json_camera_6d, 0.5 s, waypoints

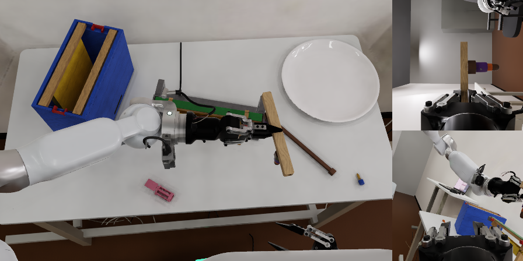R 175 226 815, -91 -37 19, 37 -93 -1, 45. L 168 2 786, 100 4 -2, 1 41 91, 14. Camera 1081, 0 -40 -91
{"right": {"position": [0.175, 0.226, 0.815], "rotation": [-0.183, -0.067, -0.981, 0.371, -0.928, -0.006], "gripper": 0.045}, "left": {"position": [0.168, 0.002, 0.786], "rotation": [-0.046, 0.913, -0.405, 0.005, 0.406, 0.914], "gripper": 0.014}}

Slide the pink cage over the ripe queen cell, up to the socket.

{"right": {"position": [0.104, 0.241, 0.843], "rotation": [-0.391, 0.361, -0.847, -0.063, -0.928, -0.367], "gripper": 0.046}, "left": {"position": [0.123, -0.017, 0.780], "rotation": [0.081, 0.911, -0.405, 0.003, 0.406, 0.914], "gripper": 0.000}}
